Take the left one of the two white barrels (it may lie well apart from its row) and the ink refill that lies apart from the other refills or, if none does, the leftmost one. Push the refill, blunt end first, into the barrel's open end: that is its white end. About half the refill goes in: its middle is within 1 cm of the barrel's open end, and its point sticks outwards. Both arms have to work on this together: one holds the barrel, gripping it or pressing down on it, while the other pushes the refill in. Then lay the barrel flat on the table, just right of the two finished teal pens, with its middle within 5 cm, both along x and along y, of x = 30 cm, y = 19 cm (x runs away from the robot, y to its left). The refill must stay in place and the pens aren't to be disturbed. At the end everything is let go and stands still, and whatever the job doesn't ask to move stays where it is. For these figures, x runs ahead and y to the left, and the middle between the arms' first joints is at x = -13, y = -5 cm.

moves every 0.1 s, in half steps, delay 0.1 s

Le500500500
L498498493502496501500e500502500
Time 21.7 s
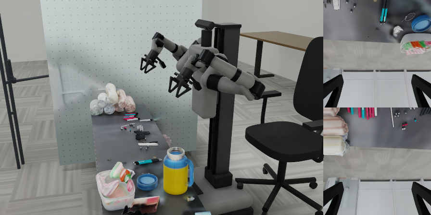C520 R470626760448583480534498406089e541617826 L514625638447582477537498407088e611617635

L496500488506494502500e500506500
L494500481508490503500e499508502
L491496471509486505500e499510502
L490498469511484506500e497514501
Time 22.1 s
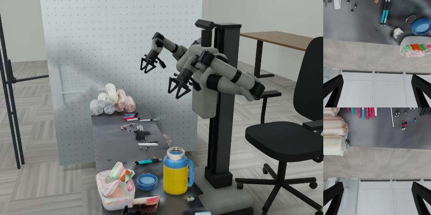C520 R470626760448583480534498406089e541617826 L513626635448583480542504409088e611618635

L488500464512482507500e497516501
L487500459516480508500e495518502
L484502456518478509500e493520502
L483504455520478510500e491522501
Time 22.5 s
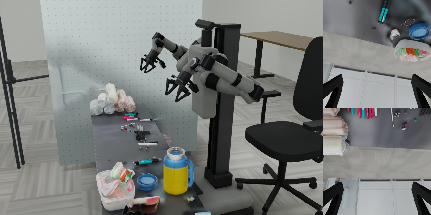C520 R470626760448583480534498406089e541617826 L511627629448583482552515416088e610621635

L481506454522478510500e487524500
L479510452524476509500e485528501
L476516455526476510500e482528502
L474518456526476510500e480530501
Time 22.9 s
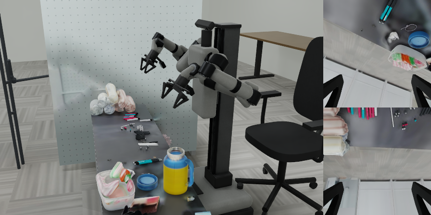C520 R470626760448583480534498406089e541617826 L507631620446583488563531429088e607627636

L470524461529476509500e476532502
L464528465531478507500e470532502
L459530472531480507500e466532500
L452534480532480505500e461534502
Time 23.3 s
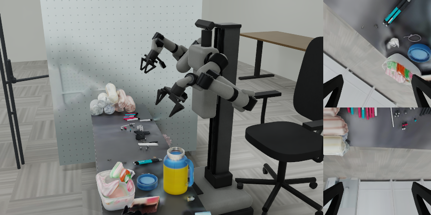C520 R470626760448583480534498406089e541617826 L500639614444583499571547448088e601633636

L445538492532482505500e456534503
L437540502533486504500e452532503
L431538515533490502500e445530503
L423536529532492501500e441528504
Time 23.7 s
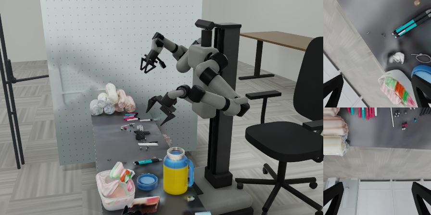C520 R470626760448583480534498406089e541617826 L488650616443581515575558468088e592639637

L417534546530494500500e438524507
L412532564529498498500e435522508
L409528579527502497500e429518508
L408518592525506496500e426512511
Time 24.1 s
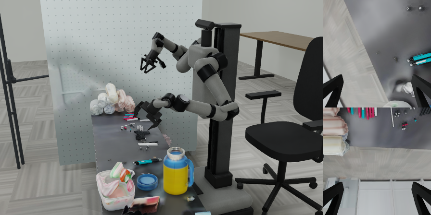C520 R470626760448583480534498406089e541617826 L469660633447578534577561481088e577644638

L409512607521510495500e423508512
L412508621517512494500e420502513
L418500636514514492500e420496515
L428494644507518492500e419492517
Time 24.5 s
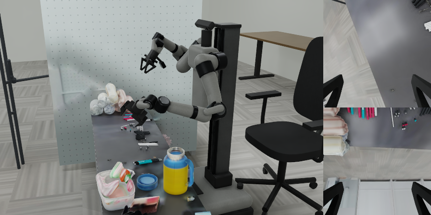C520 R470626760448583480534498406089e541617826 L455664656456576547579558481088e564645641

L437488652502520494500e420486520
L451486657500522494500e423482523
L465488658496522494500e425478523
L479488654489522496500e429472525
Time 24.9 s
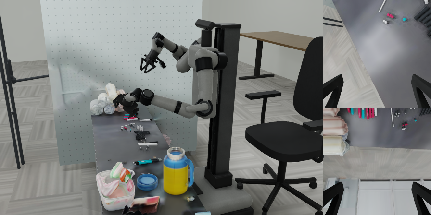C520 R470626760448583480534498406089e541617826 L446665689469579553579552468088e549642645

L491488652485524499500e431468526
L502490646483526500500e434466529
L513496633480524501500e438464530
L524502624477524504500e444462530
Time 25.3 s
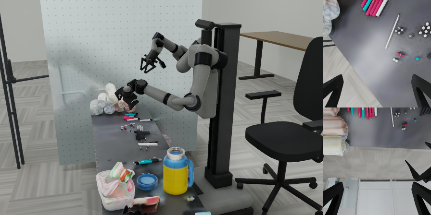C520 R470626760448583480534498406089e541617826 L448665721481586548571546447088e536636651

L531508612474524507500e448460530
L535512596471522509500e452460531
L536514582471520510500e457460531
L538518570472520511500e461460530
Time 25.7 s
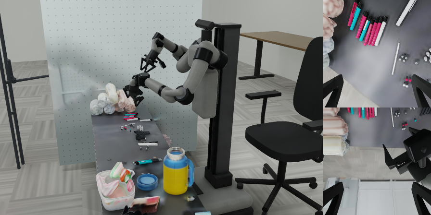C520 R470626760448583480534498406089e541617826 L457669742485593533558536427088e527628657

L539522557472520513500e465462530
L533524544473518516500e470462529
L530524535473516516500e472464528
L526524522475514516500e476466525
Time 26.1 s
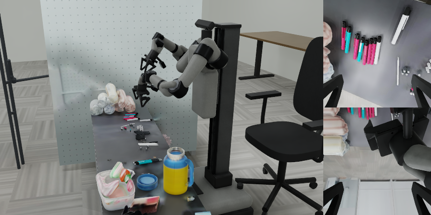C520 R470626760448583480534498406089e541617826 L467677752479597515542523412088e520621663

L524522515477514517500e480468525
L520522510479514518500e483470522
L513518505479512516500e485474522
L510514502482512515500e487476519
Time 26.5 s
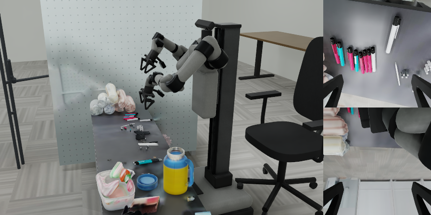C520 R470626760448583480534498406089e541617826 L472682754472596504532513406088e517616667

L506512500484510513500e490480515
L505512498488508510500e491482514
L501508496490504509500e494486511
L497502497493502508500e495490507
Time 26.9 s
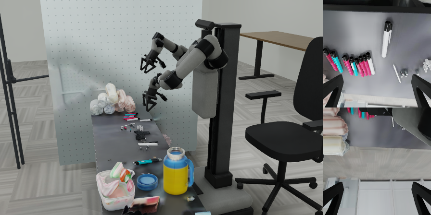C520 R470626760448583480534498406089e541617826 L475685753465594497525506403088e516613669

L498500499496502505500e497494503
L496498499e497496501
L494498498
L494498498
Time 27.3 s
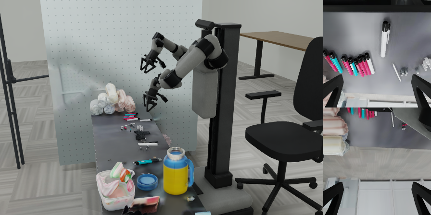C520 R470626760448583480534498406089e541617826 L475685753464593496524505403088e515612670

L496498499
L496498499
hold
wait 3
L497514497500500500460
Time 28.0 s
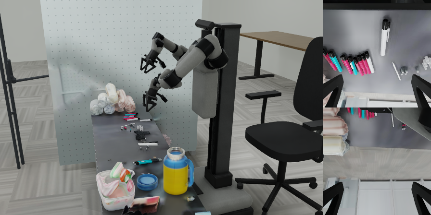C520 R470626760448583480534498406089e541617826 L474685753463593496524505403088e515612670

L491530495500500500460
L490544492500500500460
L496544494503502499469
L501536498503502499484
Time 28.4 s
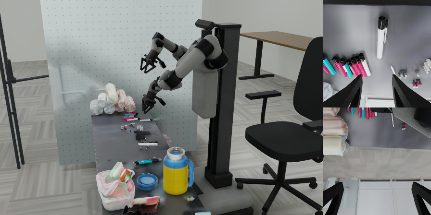C520 R470626760448583480534498406089e541617826 L471692751462592495525505403027e516614671

L502520501
L502518501
L499518504
L500520500
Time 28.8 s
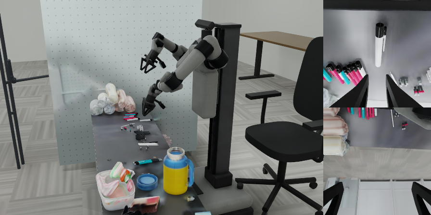C520 R470626760448583480534498406089e541617826 L470696750462592495525505403022e516616671

L504518501
L503512503
L503512503
L503514503
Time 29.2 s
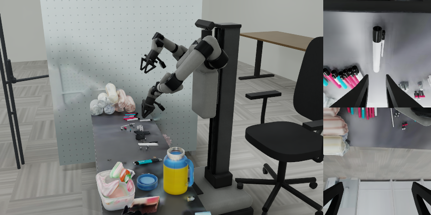C520 R470626760448583480534498406089e541617826 L470699749462592495526505403022e516617672

L504514501
L504510501
L503506503
L505504504
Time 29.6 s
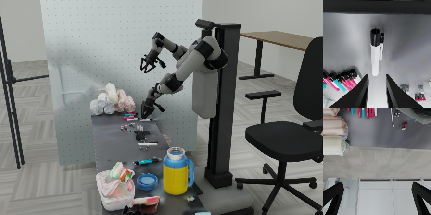C520 R470626760448583480534498406089e541617826 L470700749462592495525505403022e517618672

L507502505
L506502507
L504502506
L505502504
hold
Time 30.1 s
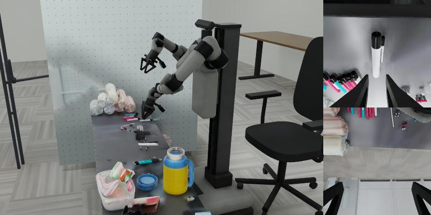C520 R470626760448583480534498406089e541617826 L470700749462593496525505403022e517618672

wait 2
L499502502500502500500
L497506501
L496510499
L496510500
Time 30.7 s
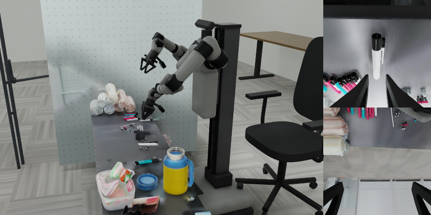C520 R470626760448583480534498406089e541617826 L470701749462593496524505403022e517618673

L497508503
L497506503
L497508501
L496508500
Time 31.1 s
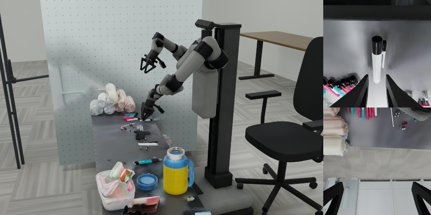C520 R470626760448583480534498406089e541617826 L469703750462593496524505403022e517619673

L496508499
L497506501
L497506501
L497506501
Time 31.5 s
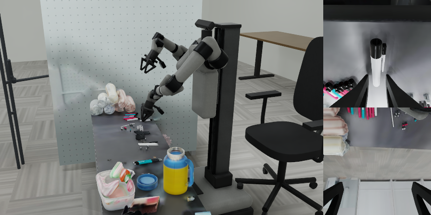C520 R470626760448583480534498406089e541617826 L469704750462593496524505403022e517620674

L496508500
L500500500
L500500500
hold
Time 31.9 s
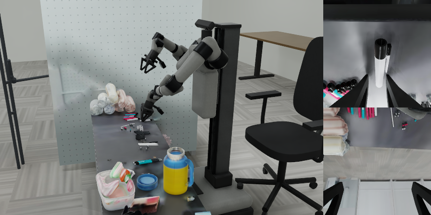C520 R470626760448583480534498406089e541617826 L468704750462592496523506403022e517620675

hold
L500502500
L501506498
L501506498500500500495
L501506498500500500495
L501504498500500500490
L501504498500500500491
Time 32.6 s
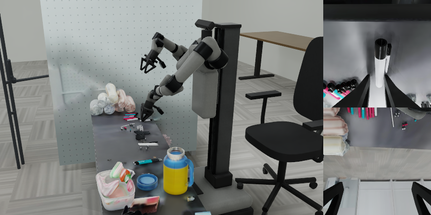C520 R470626760448583480534498406089e541617826 L468705750462592496523506403012e517620675

L500504500500500500492
L500504500500500500495
L501504498500500500495
L501504498500500500495
